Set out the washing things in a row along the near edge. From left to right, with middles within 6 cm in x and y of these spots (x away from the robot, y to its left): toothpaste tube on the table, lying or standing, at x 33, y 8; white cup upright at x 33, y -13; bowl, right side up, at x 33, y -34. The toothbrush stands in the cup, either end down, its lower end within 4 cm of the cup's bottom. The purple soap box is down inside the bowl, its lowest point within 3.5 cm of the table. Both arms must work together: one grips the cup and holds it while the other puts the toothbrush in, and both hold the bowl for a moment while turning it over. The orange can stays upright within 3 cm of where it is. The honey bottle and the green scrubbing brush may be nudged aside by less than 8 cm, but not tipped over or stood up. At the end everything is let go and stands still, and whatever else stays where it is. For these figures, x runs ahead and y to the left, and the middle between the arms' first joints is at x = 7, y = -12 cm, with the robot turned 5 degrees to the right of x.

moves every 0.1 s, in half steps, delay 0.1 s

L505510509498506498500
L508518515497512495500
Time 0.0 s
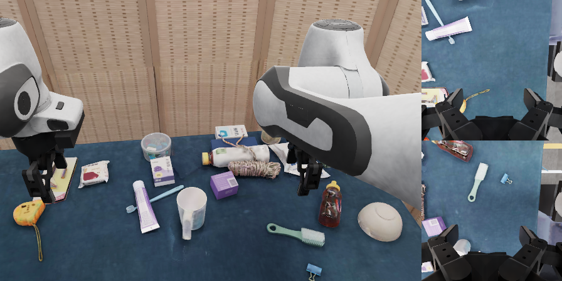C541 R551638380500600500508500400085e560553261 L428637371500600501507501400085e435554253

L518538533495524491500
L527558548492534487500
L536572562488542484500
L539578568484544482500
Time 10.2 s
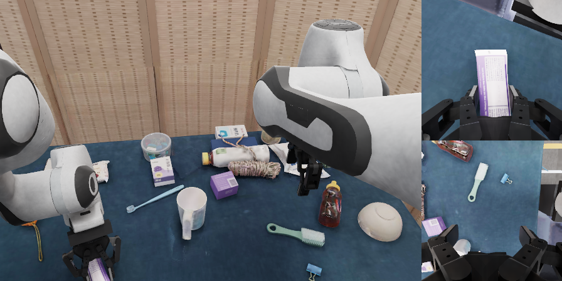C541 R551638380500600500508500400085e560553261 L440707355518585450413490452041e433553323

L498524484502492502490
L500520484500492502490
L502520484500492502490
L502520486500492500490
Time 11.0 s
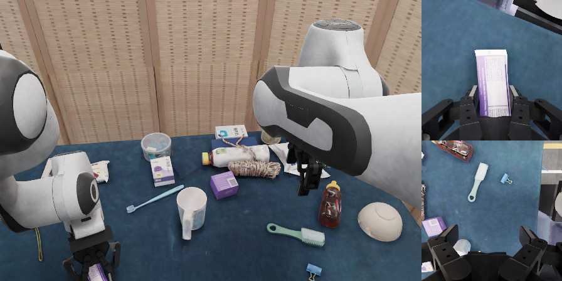C541 R551638380500600500508500400085e560553261 L439711354517585450413489451041e433555327

L503504490
L503504490
L503504490
L503504490
L503504490
L503504490
L503504490
L503504490
L503504490
L503504490502496500523
L503504490502496500523
L503484496502496500523
L500464500500496500516
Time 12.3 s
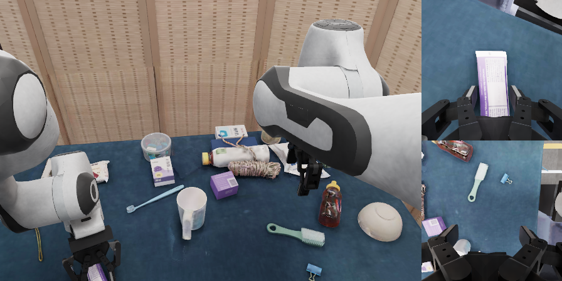C541 R551638380500600500508500400085e560553261 L439711354518585451414489451051e433554326

R496502501 L502438516502488500508
R493504503500496502500 L502416531502480500500
R491506505 L501414533502478500500
R472520514497488508500 L508426544502466500500
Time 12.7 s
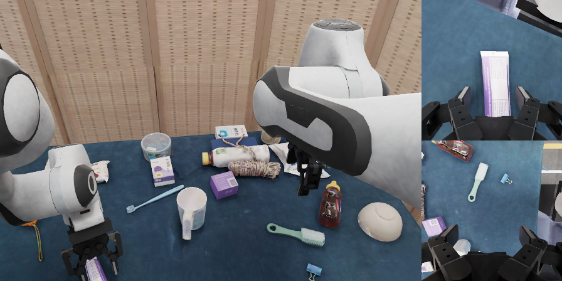C541 R551638380500600500508500400085e560553262 L439706358519586452415490448063e433553323

R454534522494478513500 L517442553500454500500
R435550533491470521500 L524462558500444498500
R426560540488466525500 L527476563498440498500
R423564546486464526500 L527488563498440498500
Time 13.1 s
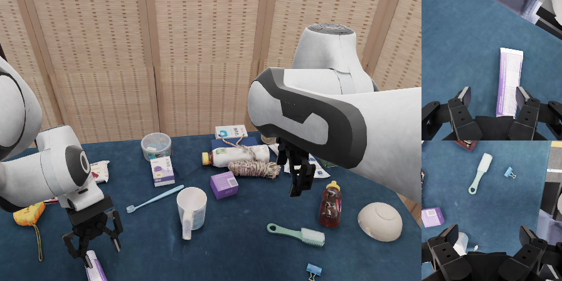C541 R547641381497600499515500401085e561552264 L441699366527587459425492434063e432551318

R422564550486464526500 L527496564498438498500
R422562552486462524500 L525504568498438500500
R422562552488462525500 L522508570498438500500
R420562553488462525460 L520510572498438500500
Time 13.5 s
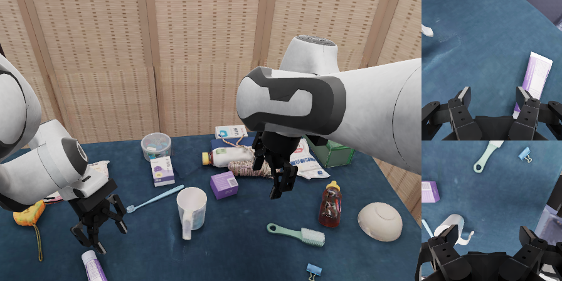C541 R535650386484598491535497406085e562547280 L446697377541587472450495414063e432551320

R420562553488464525460 L520512574500438500500
R422562553488464525460 L520512574500440500500
R424564554488464525465 L522512574498440500500
R424564554488464525474 L522510574498440500474
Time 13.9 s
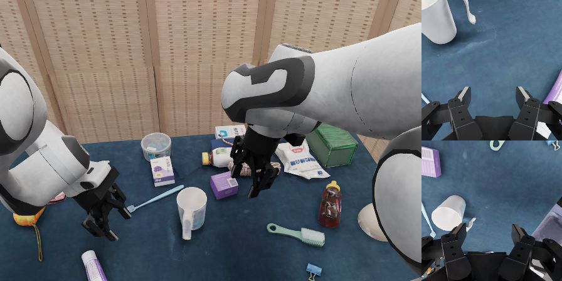C541 R523658391475595482551497414060e560546296 L449698389549586486477498403063e432553323

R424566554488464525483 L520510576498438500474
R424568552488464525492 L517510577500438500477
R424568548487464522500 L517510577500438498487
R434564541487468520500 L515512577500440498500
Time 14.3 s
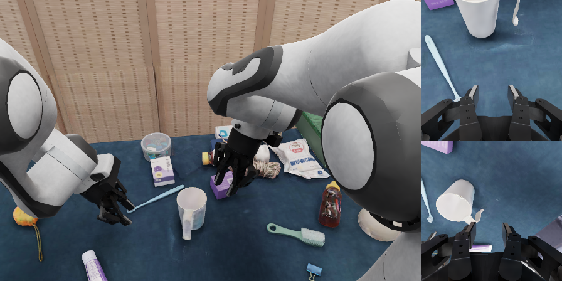C541 R513666397469591474565500424038e554547312 L451698400551586503506500400039e433554326

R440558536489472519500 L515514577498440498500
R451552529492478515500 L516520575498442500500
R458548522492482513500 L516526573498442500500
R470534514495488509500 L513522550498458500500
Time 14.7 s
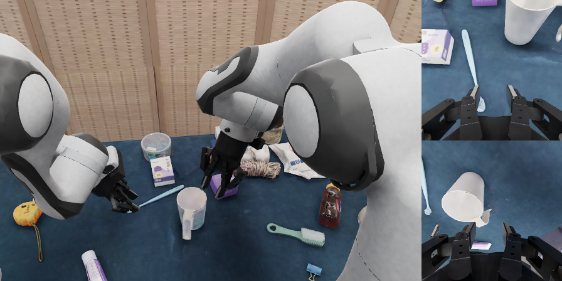C541 R506674401466588466574503432038e549551325 L453700412549585519534501406038e434556330

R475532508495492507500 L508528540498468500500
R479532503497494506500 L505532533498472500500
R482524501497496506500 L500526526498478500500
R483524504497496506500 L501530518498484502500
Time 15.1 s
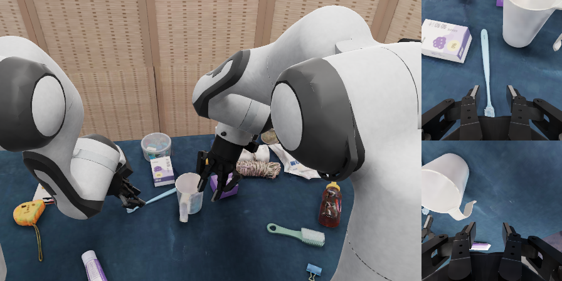C541 R504678401466587464576503435038e547553329 L454703418547584526548501412038e435559335

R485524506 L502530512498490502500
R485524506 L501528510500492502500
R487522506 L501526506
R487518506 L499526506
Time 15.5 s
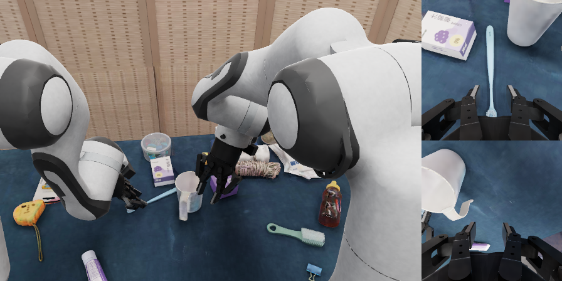C541 R504680401466586462576502435038e547554331 L454707419546584528552499415038e436562338

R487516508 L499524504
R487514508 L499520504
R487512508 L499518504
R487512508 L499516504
